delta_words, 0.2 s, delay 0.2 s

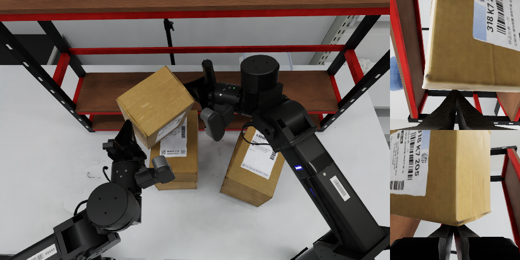R -37 431 323, -87 25 42, -19 -97 18, 0. L -154 431 225, -9 0 100, 4 100 0, 0. Camera 795, -3 89 45, 100 3 0

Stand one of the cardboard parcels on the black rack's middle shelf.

R left 4 up 41 near 28 tipaway 1 ccw 6 tipleft 4 L right 50 up 29 away 17 tipaway 1 cw 12 tipleft 2
